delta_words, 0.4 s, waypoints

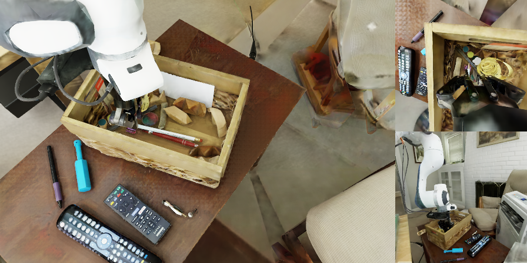R -135 502 284, -8 99 -8, 22 9 97, 18. Camera 545, -1 89 45, 100 1 0

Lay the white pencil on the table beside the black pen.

R right 1 down 9 near 5 tipnear 1 close 1
